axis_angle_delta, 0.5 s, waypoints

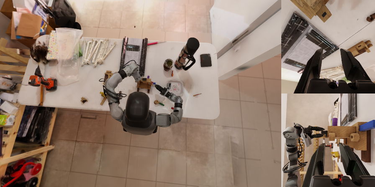R 274 -103 104, 52 86 0, 0 0 -100, 26. L 340 115 142, 6 20 -98, -72 69 9, 34. Camera -8 -13 1044, 21 3 -98, 12 -99 -1

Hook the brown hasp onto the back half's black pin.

right rotation: 0.93 0.33 -0.13 0.3; gripper: 2.6
left position: -8.9 7.0 -7.0; rotation: -0.21 0.26 -0.94 41.6; gripper: 3.5
